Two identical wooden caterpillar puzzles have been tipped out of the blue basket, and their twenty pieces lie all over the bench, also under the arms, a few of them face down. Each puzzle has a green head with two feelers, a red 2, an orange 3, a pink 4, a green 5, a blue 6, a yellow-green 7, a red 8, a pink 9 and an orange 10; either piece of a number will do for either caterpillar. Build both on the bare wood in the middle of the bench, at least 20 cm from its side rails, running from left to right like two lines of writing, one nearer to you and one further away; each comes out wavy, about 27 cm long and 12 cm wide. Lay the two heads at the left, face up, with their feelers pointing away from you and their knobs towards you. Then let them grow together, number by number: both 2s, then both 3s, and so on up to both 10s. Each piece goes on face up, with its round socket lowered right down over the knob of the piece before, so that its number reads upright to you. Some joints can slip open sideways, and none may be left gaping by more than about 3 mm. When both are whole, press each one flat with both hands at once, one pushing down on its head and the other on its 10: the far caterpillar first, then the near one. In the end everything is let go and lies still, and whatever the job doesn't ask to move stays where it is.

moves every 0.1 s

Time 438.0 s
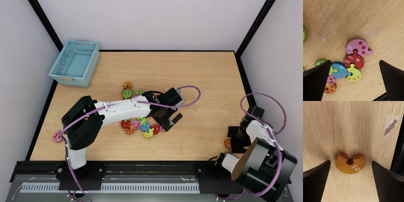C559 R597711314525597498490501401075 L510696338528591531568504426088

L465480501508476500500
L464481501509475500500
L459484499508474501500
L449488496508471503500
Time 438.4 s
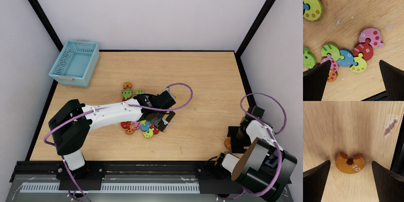C559 R597711314525597498490501401075 L503694338522589540579508439088

L446485497509469503500
L447484498511468502500
L445486498511468503500
L443488497511468503500
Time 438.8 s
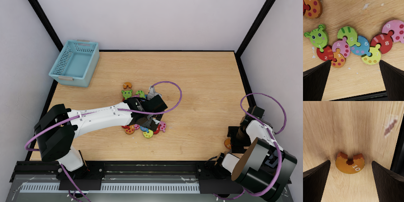C559 R597711314525597498490501401075 L488691336506587550592514464088

L442489498511467504500
L441490498511467504500
L440490499511467505500
L438491499512467505500
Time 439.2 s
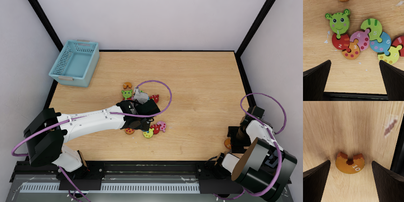C559 R597711314525597498490501401075 L476691334491583555598518490088

L438492498512467506500
L436493498512467506500
L436493498512467506500
L436493498512467507500
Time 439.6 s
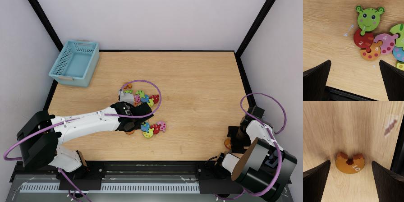C559 R597711314525597498490501401075 L465691332476580555597520514088

L436492497512468507500
L437492497513468508500
L436493495512469508500
L437492495512470508500
